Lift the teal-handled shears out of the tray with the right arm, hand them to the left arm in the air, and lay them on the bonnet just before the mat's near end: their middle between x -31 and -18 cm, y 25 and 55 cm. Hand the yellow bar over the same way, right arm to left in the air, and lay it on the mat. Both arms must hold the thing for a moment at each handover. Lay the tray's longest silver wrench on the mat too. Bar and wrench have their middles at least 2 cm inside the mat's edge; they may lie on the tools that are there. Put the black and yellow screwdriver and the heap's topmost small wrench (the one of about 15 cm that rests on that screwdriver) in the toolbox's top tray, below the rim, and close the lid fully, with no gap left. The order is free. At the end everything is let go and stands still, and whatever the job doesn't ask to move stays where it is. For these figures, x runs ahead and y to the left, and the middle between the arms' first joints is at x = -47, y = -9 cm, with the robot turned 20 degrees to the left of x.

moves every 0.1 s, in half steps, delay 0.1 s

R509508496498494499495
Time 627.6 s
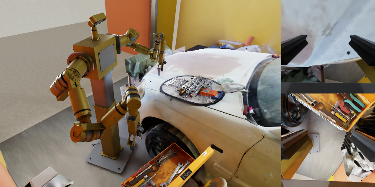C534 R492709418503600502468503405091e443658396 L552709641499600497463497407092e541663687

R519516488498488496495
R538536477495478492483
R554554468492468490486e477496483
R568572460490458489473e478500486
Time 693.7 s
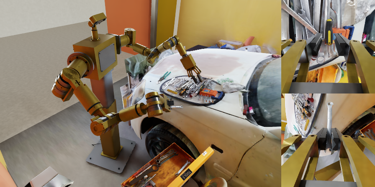C534 R549682469538570560509562422010e459658414 L618673541553579471563440451031e537637614

R468590393463482479490 L509516496
R472598398467484481490 L503504499
R474606406470484484490
R477612410471484486490
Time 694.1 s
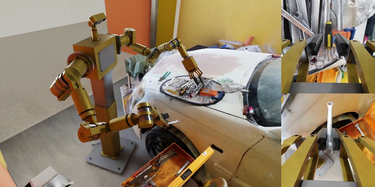C534 R543700448542577547531536412010e447663403 L621676541554580472564440452031e537637614

R481618417474486488490
R484620424479488489490
R485622427480490490490 Le506492509
R486624428479490492490 Le508492510
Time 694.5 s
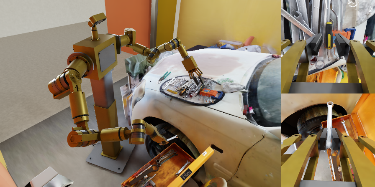C534 R541723432547580538545515412010e434671399 L620676540553580472564440451031e537637614

R485622429480488490490 L504500505
R486620432480488490490
R486622437482490491490
R490620444484492492490e479540529
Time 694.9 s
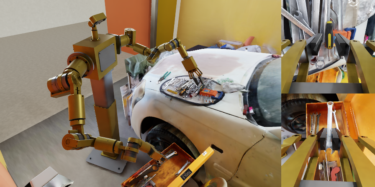C534 R540747416551581529554496416010e425677399 L620676540554580472563440451031e538636615

R496614469489496495490e499538539
R505602492495498497490
R514594509
R518590516
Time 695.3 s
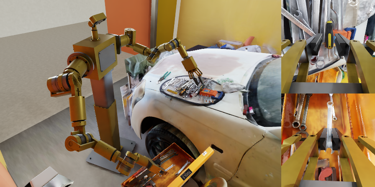C534 R540770409554581524557486419010e425683406 L620676540554580472563440451031e538636615

R517570518
R512550515
R509530508 Le506492506
R503520507 Le507490507
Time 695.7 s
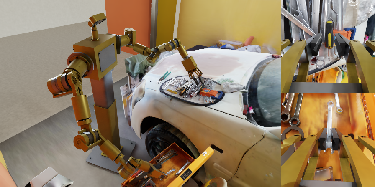C534 R542784411553581525557487419010e433685414 L620677540553580472563440451031e538636615

R501510503 L504498505
hold
hold
hold
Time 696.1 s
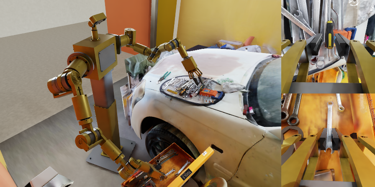C534 R542786412553581525557488419010e434685415 L620677540553580472563440451031e539636616

hold
hold
hold
hold
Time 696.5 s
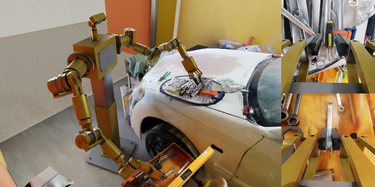C534 R542786412553581525557488419010e434685415 L620677540553580472563440451031e539635616

R502500501500500500518 L508504495500496500500
R501500498500500500518 L514510492499494502500
R497490498500500500515 L515514495
R492482497 L511514493500496500500
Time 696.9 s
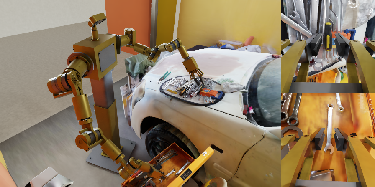C534 R543785412554580525557488418025e434685415 L623677540554580473565440453031e538634615

R483462489 L509514494
R475448487 L506512494
R471444482 L504506498
R471444482
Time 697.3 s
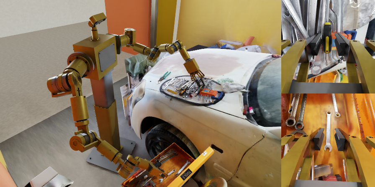C534 R541776411554580525556488418026e427685410 L625680539555580474566440454031e537633613

R477460483
R484476488
R492490495 Le506498509
R496498495 Le506498509
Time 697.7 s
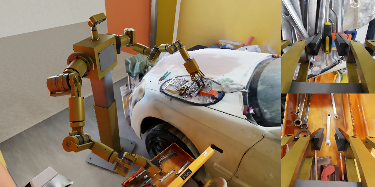C534 R537768409554580525557487419026e421684405 L624680538554580474566440454031e537633613

L502498504
hold
hold
hold
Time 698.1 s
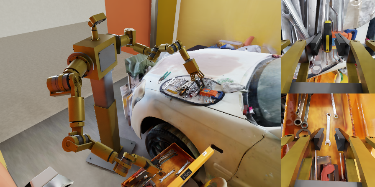C534 R537768409554580525557487419026e421684404 L624680538554580474565440454031e537633614

hold
hold
hold
L503502499
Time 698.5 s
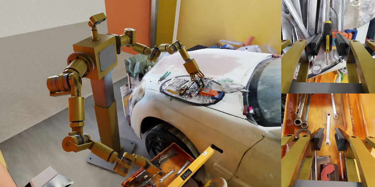C534 R537768409554580525557487419026e421684404 L624680538554580474565440454031e537633614

L503504499
L504504498
L504506498
hold
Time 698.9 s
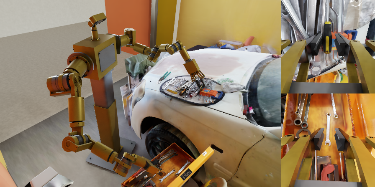C534 R537768409554580525557487419026e421684404 L625681538554580474566440454031e537632614

hold
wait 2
L500500500500500500495
L500500500500500500495
L500500500500500500490
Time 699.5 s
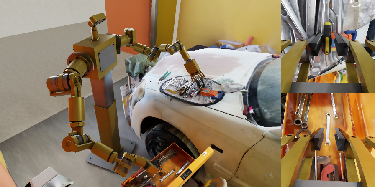C534 R537768409554580525557487419026e421684404 L625681538555580474566440454028e537632614

L500500500500500500490
L500498500500500500490
L500498500500500500490
L501500498498500499495
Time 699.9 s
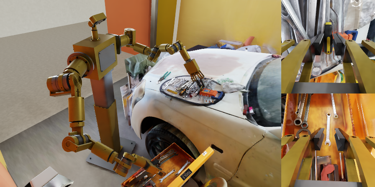C534 R537768409554580525557487419026e421684404 L625681539554580474565440454022e537632614

L501500498498500499495
L500502500499500502495
L500500500499500502505
hold
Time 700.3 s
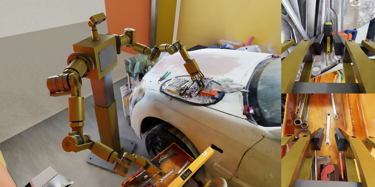C534 R537768409554580525557487419026e421684404 L625681538554580473565440454022e538633614

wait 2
R500488507 L500500500500500500490
R501478513503500499500
R503450525504500500506 L496488500
R503428537506502502506 L493476503
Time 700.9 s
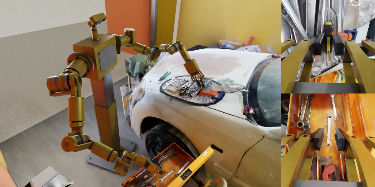C534 R537764411554580526556489418027e420683403 L625681538554580473565440453022e538632614

R505406545507502500509 L489464503
R505394553510502499506 L486456503
R506388554508500498509 L476446501
R506386554507502500506 L467442500
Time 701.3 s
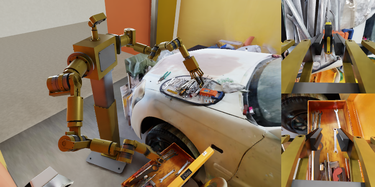C534 R537745422554579531554496416036e420680399 L622674539554580474565440453022e538630614

R508384555507502500507 L462450493497508493490
R510382559508502498500 L461462487495516490490
R515384562511502497500 L464484487492526486490e527556555
R518386566513502499500 L466494483490534482490e528570568
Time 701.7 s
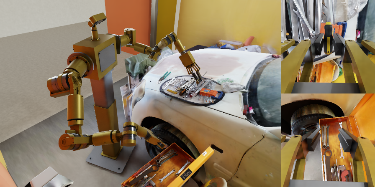C534 R538722434554577535552503414043e425674396 L613663536556576466558435450022e540633618

R523390572514504500500 L469504490491536480490
R530392576515504498500 L465504488490536482490
R535394583515502498500 L466504486490536482490
R538398586517504499500 L466504486488536481490
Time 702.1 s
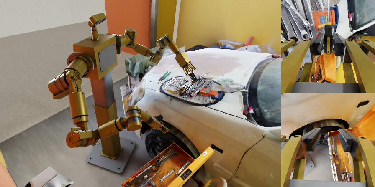C534 R542700449554573542548513413043e436669399 L606662532554564446532425443022e544647631

R542402590520504498500 L465504488488536481490
R543406593520504498500 L465506488490534482490
R544410596522504499500 L467504489490534482490
R545412597522504499500 L467504489492532483490
